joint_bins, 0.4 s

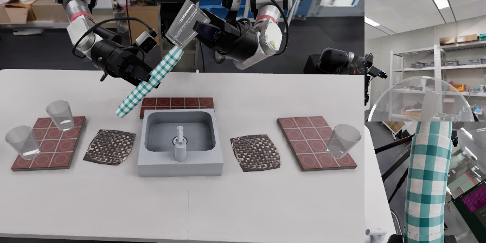R joints 2 -31 23 -110 42 -24 -84, 311 -59 255, 65 76 -1, 49 -41 76, 32. L joints 0 21 -16 -108 -32 -56 38, 266 41 385, 39 -78 50, -89 -45 0, 66. Camera 811 32 600, -72 -1 -69, -2 100 0

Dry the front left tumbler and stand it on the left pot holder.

128 134 122 137 110 111 138 0 130 134 127 134 137 121 137 71
